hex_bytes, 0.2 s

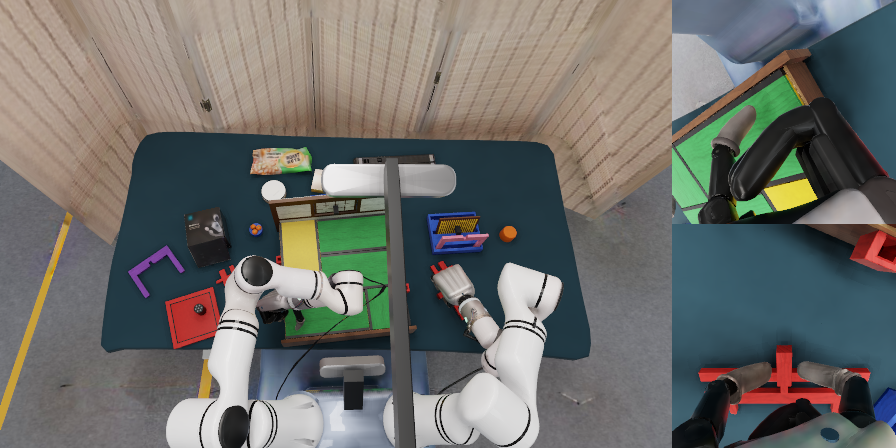R 317 1200 309, 7 100 3, -44 0 90, 22, tips 14 95 117, 4 119 150, -8 77 94, -25 82 77, -43 75 77. L -110 1147 217, 33 92 -23, -81 40 43, 52, tips 23 89 126, 44 132 144, 34 76 79, 51 74 70, 61 80 51. Camera 1238, 1 92 40, 100 -1 0

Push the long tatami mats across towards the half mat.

800800800800800800B7280080080080080080080080080080080080080080080077975B83A8017FB809669800800800800800800800800800800800800800800800
